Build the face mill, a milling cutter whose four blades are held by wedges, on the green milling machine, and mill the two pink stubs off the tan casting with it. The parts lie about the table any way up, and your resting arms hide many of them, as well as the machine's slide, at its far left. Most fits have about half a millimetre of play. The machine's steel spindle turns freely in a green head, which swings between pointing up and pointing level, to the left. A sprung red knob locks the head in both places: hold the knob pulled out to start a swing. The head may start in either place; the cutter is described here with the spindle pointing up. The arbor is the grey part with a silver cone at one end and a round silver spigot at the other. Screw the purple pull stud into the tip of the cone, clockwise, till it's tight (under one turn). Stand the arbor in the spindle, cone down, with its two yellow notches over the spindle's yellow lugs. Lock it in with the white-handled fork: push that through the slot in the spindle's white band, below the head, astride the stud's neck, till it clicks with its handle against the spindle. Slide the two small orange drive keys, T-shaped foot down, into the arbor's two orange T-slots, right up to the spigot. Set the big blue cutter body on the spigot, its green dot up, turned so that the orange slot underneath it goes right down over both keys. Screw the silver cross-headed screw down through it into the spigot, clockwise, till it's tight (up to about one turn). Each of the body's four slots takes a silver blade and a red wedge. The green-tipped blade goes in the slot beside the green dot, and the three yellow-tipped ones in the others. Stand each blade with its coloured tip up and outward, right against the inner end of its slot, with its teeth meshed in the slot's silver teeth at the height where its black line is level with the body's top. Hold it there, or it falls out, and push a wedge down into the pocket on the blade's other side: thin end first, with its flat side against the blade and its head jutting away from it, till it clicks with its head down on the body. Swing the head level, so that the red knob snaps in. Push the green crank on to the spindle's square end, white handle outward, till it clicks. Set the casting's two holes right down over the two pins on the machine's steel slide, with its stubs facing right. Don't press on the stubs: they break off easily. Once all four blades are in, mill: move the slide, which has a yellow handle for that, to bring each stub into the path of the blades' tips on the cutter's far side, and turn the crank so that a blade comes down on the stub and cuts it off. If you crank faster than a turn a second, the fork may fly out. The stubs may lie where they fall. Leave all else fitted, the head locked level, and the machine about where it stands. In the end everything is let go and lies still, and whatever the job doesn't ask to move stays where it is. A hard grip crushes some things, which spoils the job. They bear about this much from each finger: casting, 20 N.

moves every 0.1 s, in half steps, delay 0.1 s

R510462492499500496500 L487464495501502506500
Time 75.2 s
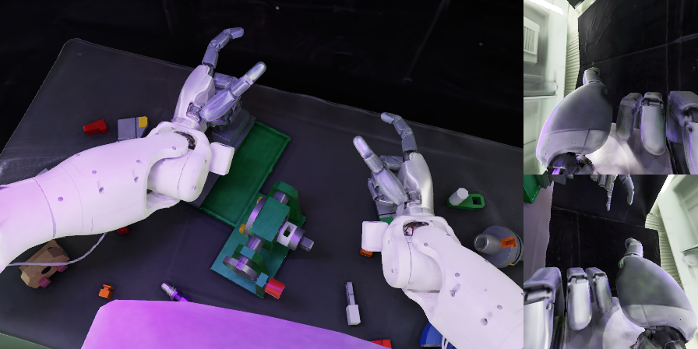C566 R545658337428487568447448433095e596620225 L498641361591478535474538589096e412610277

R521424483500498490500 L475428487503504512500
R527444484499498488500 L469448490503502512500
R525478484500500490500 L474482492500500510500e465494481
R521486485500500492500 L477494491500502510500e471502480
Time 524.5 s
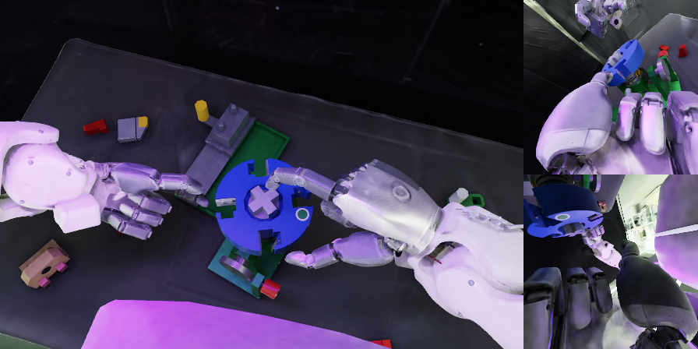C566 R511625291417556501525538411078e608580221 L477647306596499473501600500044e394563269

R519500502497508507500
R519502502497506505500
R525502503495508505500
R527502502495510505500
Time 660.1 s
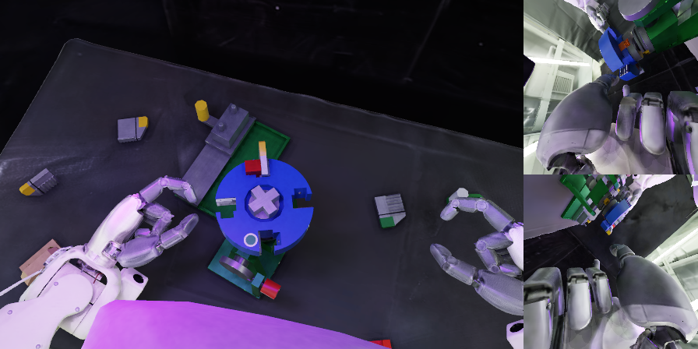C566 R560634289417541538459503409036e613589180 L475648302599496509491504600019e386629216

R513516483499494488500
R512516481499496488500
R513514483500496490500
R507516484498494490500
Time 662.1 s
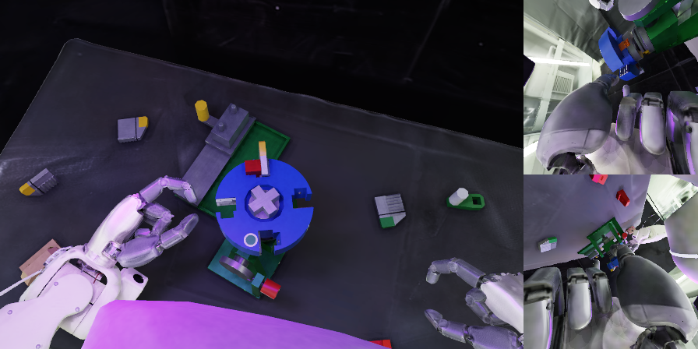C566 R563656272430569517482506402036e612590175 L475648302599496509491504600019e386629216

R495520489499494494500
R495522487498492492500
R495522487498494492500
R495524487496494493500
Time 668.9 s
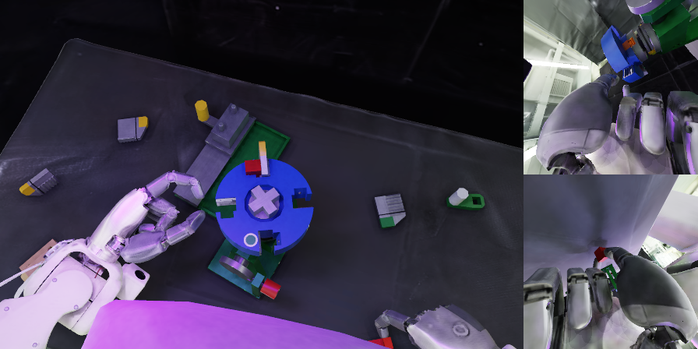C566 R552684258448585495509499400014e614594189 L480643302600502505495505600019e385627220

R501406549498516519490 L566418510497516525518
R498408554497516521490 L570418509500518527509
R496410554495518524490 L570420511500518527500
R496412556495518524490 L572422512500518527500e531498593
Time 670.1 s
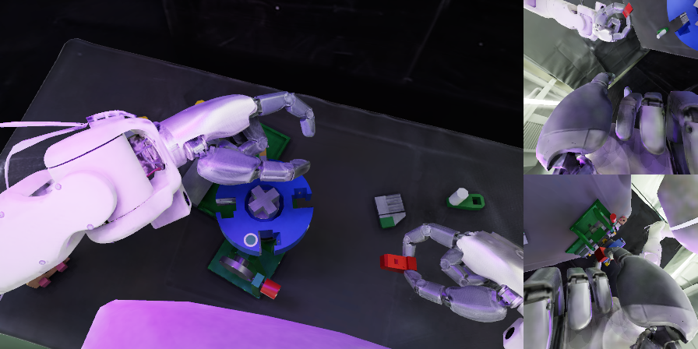C566 R551643282423563508483491402014e614589184 L512610307587543478518512598035e396621258

R499480513 L519486502499504506500
R499480513499504504490 L519488502499504506500e507470531
R499478515499506506490 L521488503500506508500e506462536
R497476515499504506490 L520486506500504508500
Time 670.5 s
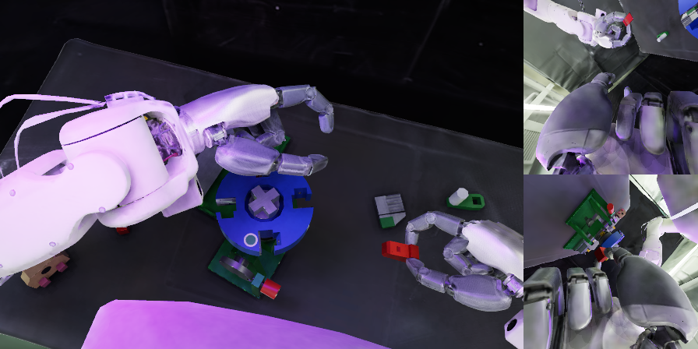C566 R551639284420560509481490402014e614589185 L517607308584548474521514597035e400618264

R498476517499504506490 L521488501500504508500
R500476516499506506490 L523488501500506508500e513468530
R499476515499506506490 L523488503499506506500e508450535
R499476515499504506490 L520486506501504506500
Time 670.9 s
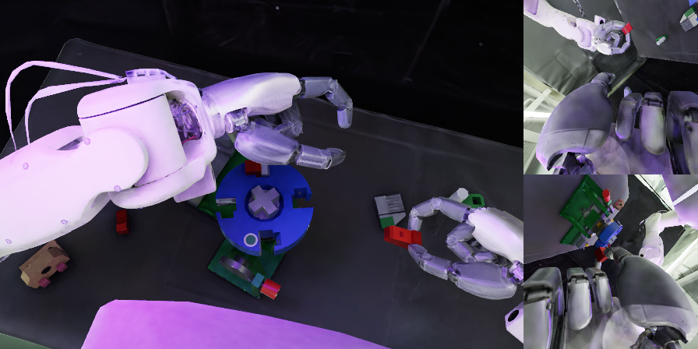C566 R550634288418556512477488403014e614589186 L522605308580553471524517596035e403612271

R499480513499504506490 L517486504501504506500
R499480513499504504490 L520494500499504506500e510456525
R500476516499504506490 L522496499499504506500e512454524
R498476517499504506490 L523494501501504506500
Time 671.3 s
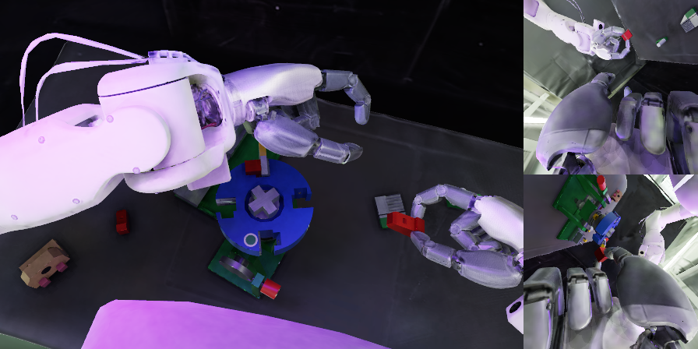C566 R550629291416552514475486404014e614588187 L526604309576557468526518595035e406603276

R497476515499504506490 L524496499501504506500
R499476515499504506490 L524498497499504506500e517462519
R499476515499506506490 L524496499499504506500e518460518
R497476515499506506490 L524496499499504506500
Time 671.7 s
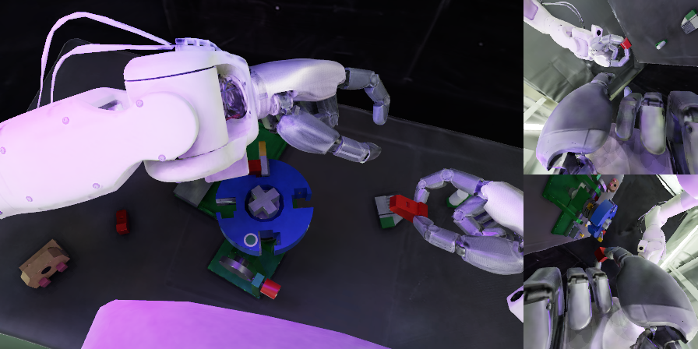C566 R550624294414548517472484405014e614588188 L531603309572560466528520594035e409597280

R499478515499504504490 L522498497
R501480512499504504490 L510498498
R498482511499504504490 Le497464503
R498484511501502504490 Le493456504
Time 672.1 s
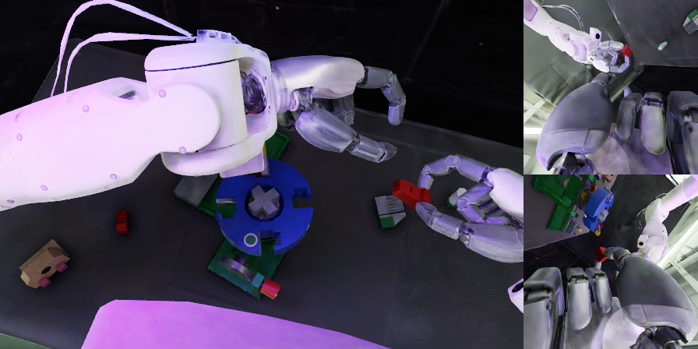C566 R550620297413545520470482406014e614587189 L535603308570561464529521593035e412593282

R498484511501502504490 L498496502
R500486508499502504490
R500488508499502504490
R499488506 Le498460500
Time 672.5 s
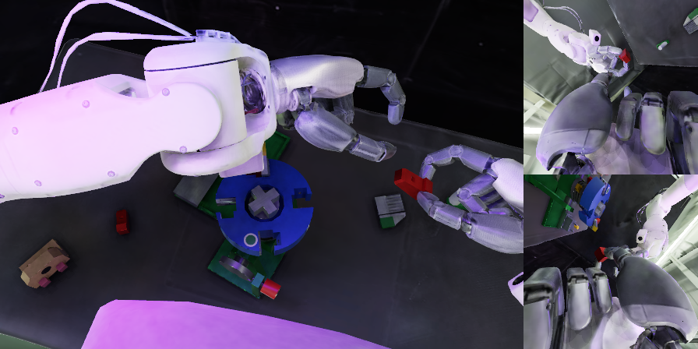C566 R550617298412543521469481407014e615587190 L534603308571561465529521593035e412589283

R499490506500502502490 Le496452501
R499492506 L499494504
R499490506500502502490
R499490504
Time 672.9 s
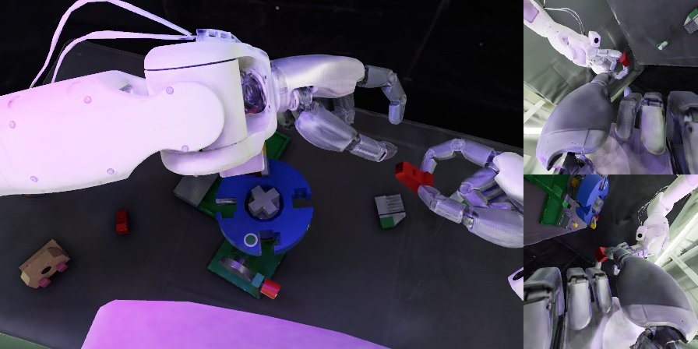C566 R549615300411541522468480407014e615587191 L535602308571561465529520593035e411584283

R499492504500502502490 Le500456500
R499494504 Le500452498
R501494504 L498496502
R501492504500502502490
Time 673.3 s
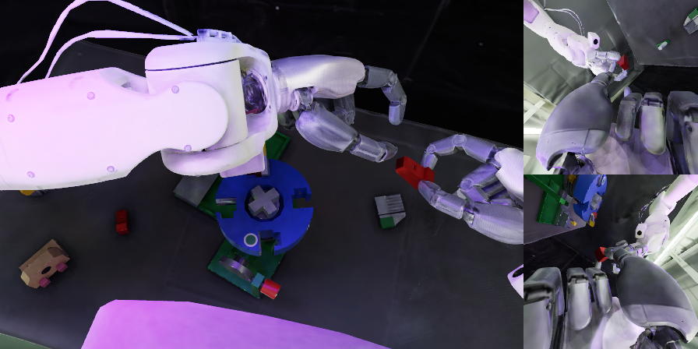C566 R549614301411540523467479408014e615587192 L535602308570561464529520593035e411579283

R499492504
R499494504500502502490 Le502462498
R501494504 Le503460497
R501492504498502502490 L500494502
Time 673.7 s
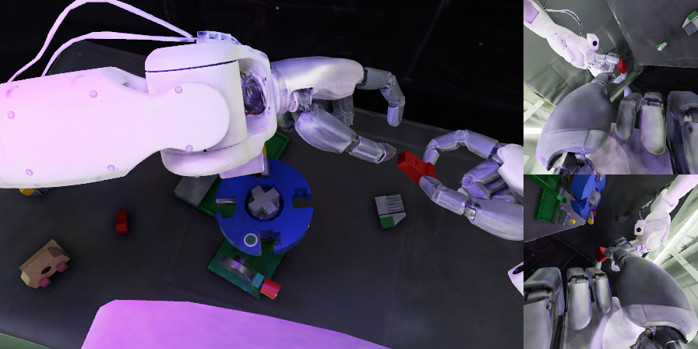C566 R549612301411539524466479408014e615587192 L534603308570561464529521593035e411576282

R499492504
R499494504
R498496502 Le503472497
Le503476497
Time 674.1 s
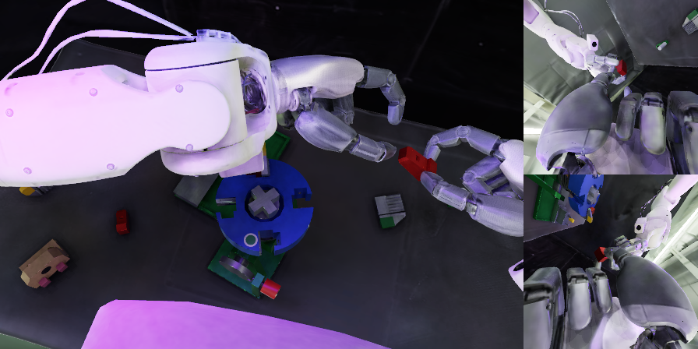C566 R549611302411538524466478409014e615586192 L534603308570562464529521593035e411574282

hold
hold
hold
hold
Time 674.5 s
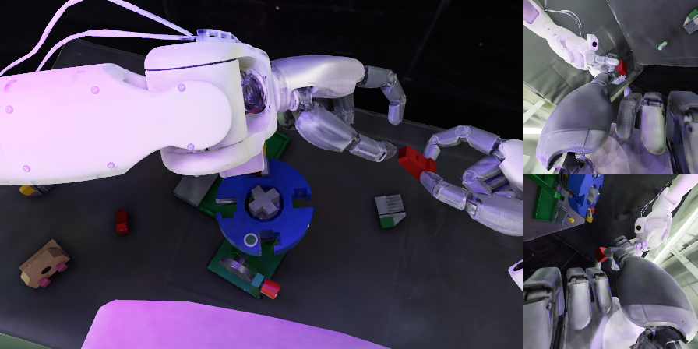C566 R549611302411538524466478409014e615586193 L535603308570562465529521593035e411572282

hold
hold
hold
hold
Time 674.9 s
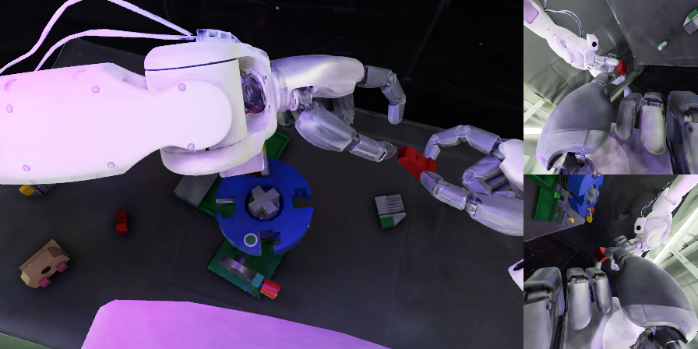C566 R549611302411538524466478409014e615586193 L535603308570561465529521593035e411572282

L505506497
L510512492
L510512492
L509512494502500500500e508482500
L507510494e508478500
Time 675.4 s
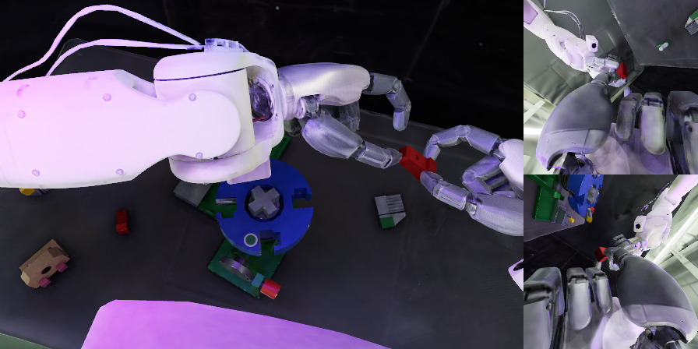C566 R549611302411538524466478409014e615586193 L536604307571561464529521593035e413572283

L507506494
L507508494
L505506495502498500500
L505506497e506484499
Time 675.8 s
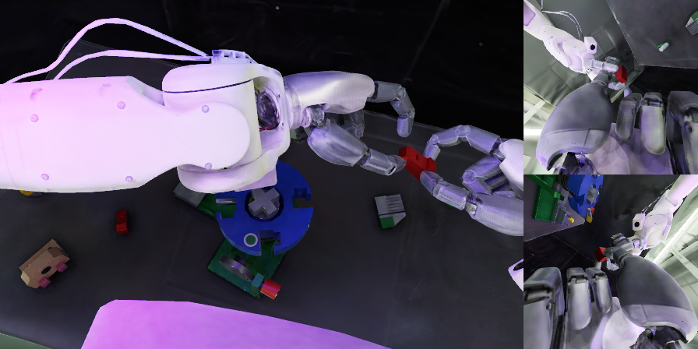C566 R549611302411538524466478409014e615586193 L538606306571561466529519594035e414569283

L505506497e510480500
L505502497
L503504497
L503504497
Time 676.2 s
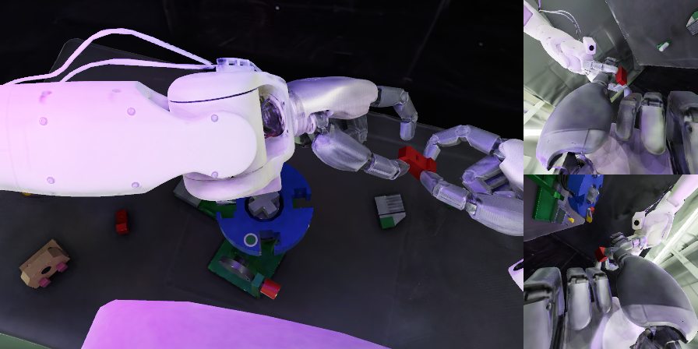C566 R549611302411538524466478409014e615586193 L539607305571561466528519594035e416567283

L506506499
L506506499e510482500
L503504497e510478498
L503500497
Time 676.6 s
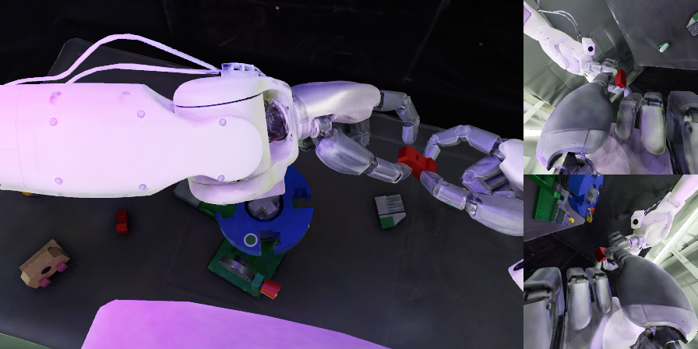C566 R549611302411538524466478409014e615586193 L540608305571561466528519594035e417566283

L503504497
L505504497
L505506497
L504504499
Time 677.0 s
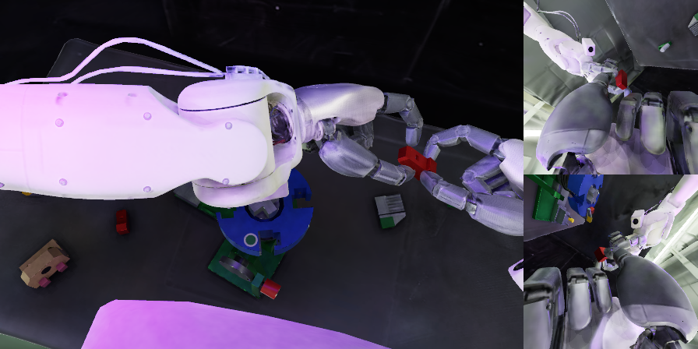C566 R549611302411538524466478409014e615586193 L541609304571561466528519594035e418565283

L500502500500500500463e506486499
L500502500500500500463e503486497
L502500500500500500487
L500500500500500500487
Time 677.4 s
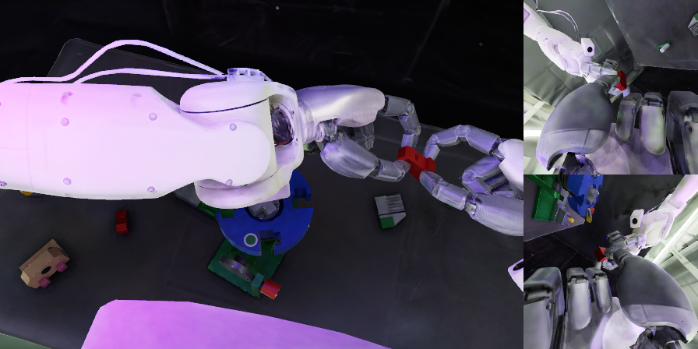C566 R549611302411538524466478409014e615586193 L541609304571561466528519594016e419563283

L500500498500502500487
hold
hold
hold
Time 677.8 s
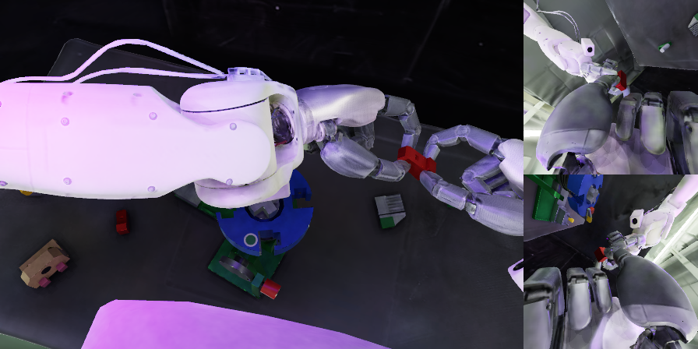C566 R549611302411538524466478409014e615586193 L541609304571561466528519594016e419563283

hold
R502500502500500500522
R502500502500500500522
R500500500500500500516
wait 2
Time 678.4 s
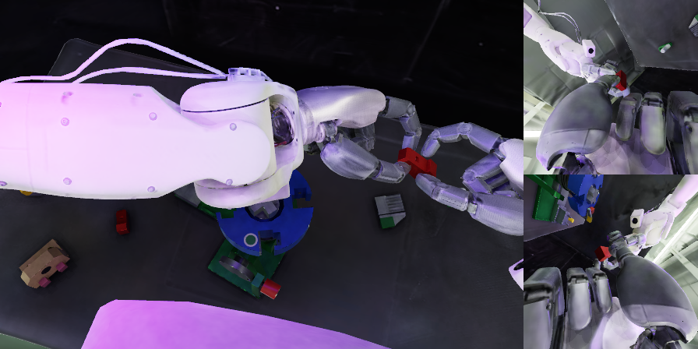C566 R549611302411538524466478409031e615586192 L541609304571561465529519594016e419563283

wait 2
R512496497 L500498502505500497490
R521492495 L500496502511502493490
R525488492 L500496500510504492490
R525488492 L500496500510502492490
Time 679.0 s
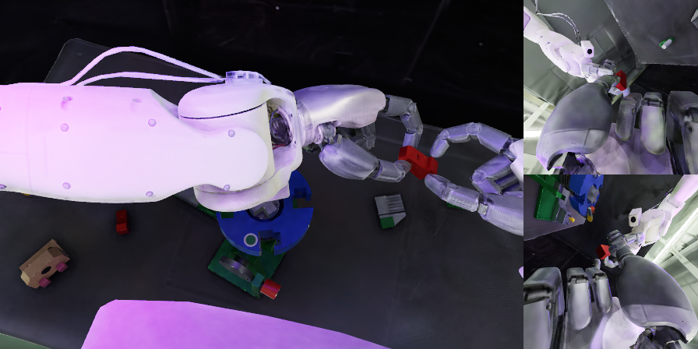C566 R552610302411538524466478409031e615586191 L541609304573561468531513594016e419564283

R525488492 L500498502512502491490
R513482495499502506500 L502498500511504493490
R504474499498502511500 L500498500509504494490
R502472500498500509500 L500496500509502494490
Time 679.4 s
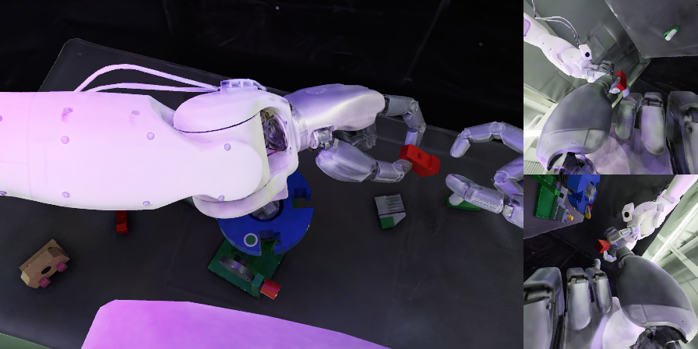C566 R556606300410536525466476409031e614586188 L542608305576559471533504594016e418565283

R502474498498500509500 L500498500507502494490
R502474498498502511500 L500498500507502494490
R502472500498502511500 L500498502509502494490
R502472500498500509500 L502498500509502494490
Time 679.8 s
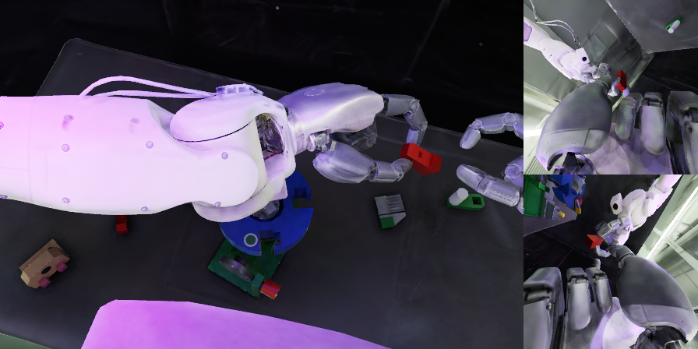C566 R556600300408529525467473410031e614586187 L542608305578557474534496594016e418566283

R502482498499500506500 L500498500505502497490
R502482498499502506510 L500498500505502497490
R502476500498502509510 L500498500507502494490
R502472500498500511505 L500498500509502494490
